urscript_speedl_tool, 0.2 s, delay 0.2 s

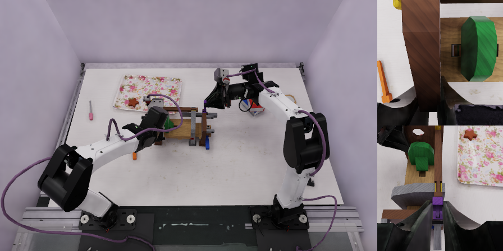R 73 763 578, -96 28 3, 3 -1 100, 11. L -124 867 509, 1 70 71, 100 1 -2, 14. Camera 952, 0 85 53, 100 0 0

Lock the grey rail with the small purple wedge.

speedl(in_tool([-0.007, 0.003, -0.001, 0.01, 0.00, 0.01]), a=5) # right
rq_move(255) # right
speedl(in_tool([0.000, 0.000, 0.000, 0.00, 0.00, 0.00]), a=5) # left
rq_move(255) # left
